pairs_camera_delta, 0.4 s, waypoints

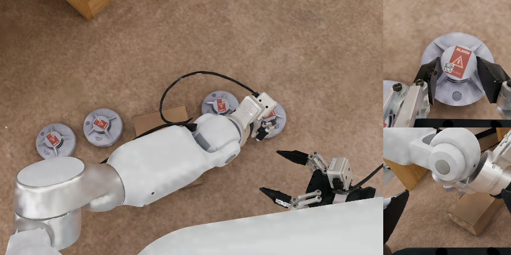R 145 79 931, -90 -33 29, 44 -63 64, 98. L 183 -31 1199, 47 -16 87, 65 72 -22, 45. Camera 1192, 0 -30 -95

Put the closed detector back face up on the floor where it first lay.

R: position x=-1 y=+3 z=-1 rotation rx=+22.7 ry=+8.1 rz=-7.6 grip=+1 | L: position x=+0 y=+4 z=+13 rotation rx=-0.1 ry=-0.2 rz=-0.1 grip=+20
